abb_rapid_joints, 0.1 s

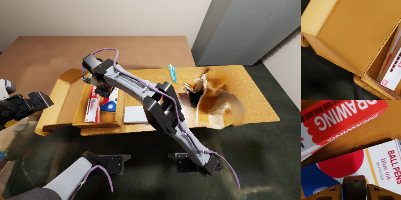R joints 51 144 136 -56 -8 -16, 353 242 90, 16 42 -89, 93 -37 0, 20. L joints 48 70 74 -70 6 12, 190 417 231, 34 23 -91, 57 -82 0, 93. Camera 53 2 565, 46 -2 -89, -3 -100 1
T_ROB_R: MoveAbsJ [51.4,144.5,136.3,-56.1,-7.7,-15.7], vmax, fine, tool0;
T_ROB_R: g_MoveTo 19.5;
T_ROB_L: MoveAbsJ [48.1,70.4,73.6,-69.9,5.6,11.9], vmax, fine, tool0;
T_ROB_L: g_MoveTo 93.0;

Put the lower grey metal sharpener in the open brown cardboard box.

T_ROB_R: MoveAbsJ [52.0,148.9,139.1,-56.3,-7.8,-16.1], vmax, fine, tool0;
T_ROB_R: g_MoveTo 14.2;
